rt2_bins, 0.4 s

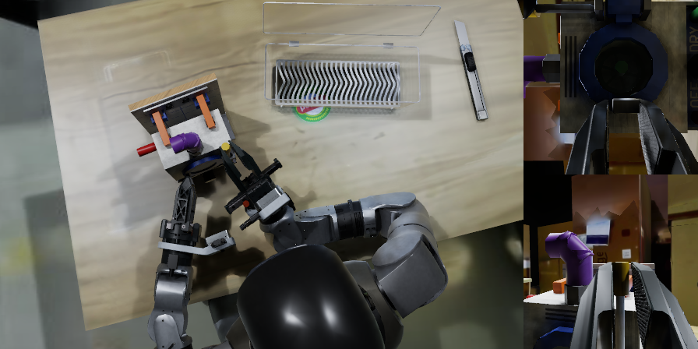R 269 -11 186, 85 14 50, 17 -99 -1, 11. L 264 65 104, 82 -57 0, 0 0 -100, 18. Camera 100 19 931, 15 -8 -99, -46 -89 0

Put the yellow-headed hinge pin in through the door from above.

0 128 128 124 128 128 128 255 128 128 128 128 128 128 255
